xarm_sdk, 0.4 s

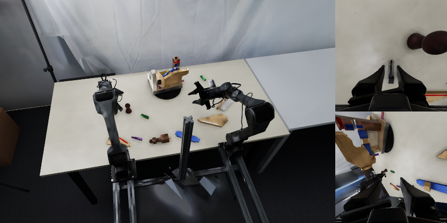R 265 -131 194, 47 61 -63, -53 -37 -76, 46. L 388 323 30, -1 -2 -100, -70 -71 2, 28. Camera -560 166 1146, 62 -12 -78, -18 -98 0
right.set_servo_cartesian([265.2, -130.8, 193.8, -129.7, 8.9, -44.9])
right.set_gripper_position(402)
left.set_servo_cartesian([387.8, 323.4, 29.7, 178.6, -0.2, -44.8])
left.set_gripper_position(242)

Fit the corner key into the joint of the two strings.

right.set_servo_cartesian([265.1, -130.9, 193.7, -129.7, 8.9, -44.9])
right.set_gripper_position(404)
left.set_servo_cartesian([387.2, 323.0, 14.6, 178.5, -0.1, -46.2])
left.set_gripper_position(235)
